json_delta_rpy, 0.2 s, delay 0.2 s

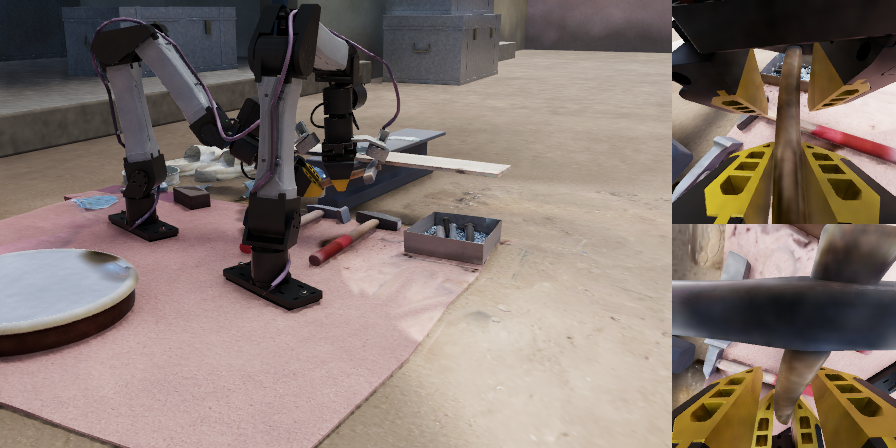R 282 -95 115, 2 -6 -100, -70 -71 3, 46. L 249 -58 101, 58 -66 -48, -76 -65 -2, 21. Camera -660 -1143 454, 63 72 -29, 75 -66 0

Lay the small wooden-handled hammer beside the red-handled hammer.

{"right": {"position": {"x": -3.1, "y": -9.9, "z": 29.2}, "rotation": {"roll": 0.6, "pitch": -1.9, "yaw": 8.6}, "grip": 0.49}, "left": {"position": {"x": -2.9, "y": 4.7, "z": 0.4}, "rotation": {"roll": 0.0, "pitch": 2.4, "yaw": 1.9}, "grip": 0.00}}
